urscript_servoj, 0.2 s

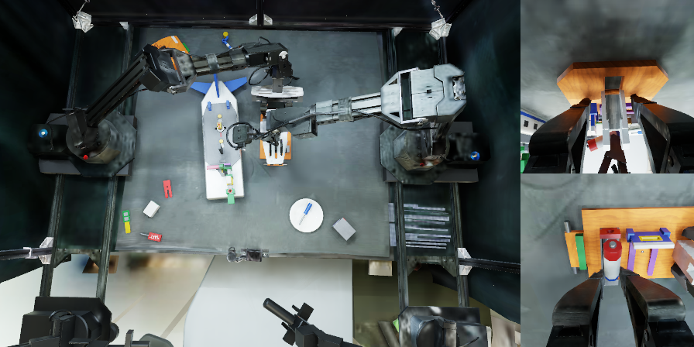R joints -1 22 9 -1 62 0, 3 -62 49, 1 -7 -100, 100 1 1, 14. L joints 22 56 -39 -31 87 -64, 88 -55 20, -56 -1 -83, 2 -100 0, 40. Camera -248 -16 963, 18 0 -98, 3 -100 0
servoj([-0.0141, 0.3768, 0.1512, -0.0097, 1.0882, -0.0024]) # right
rq_move(200) # right
servoj([0.3904, 0.9767, -0.6793, -0.5480, 1.5161, -1.1162]) # left
rq_move(95) # left

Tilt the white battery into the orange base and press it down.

rq_move(255) # right
servoj([0.3807, 0.9561, -0.6730, -0.5450, 1.5189, -1.1149]) # left
rq_move(93) # left
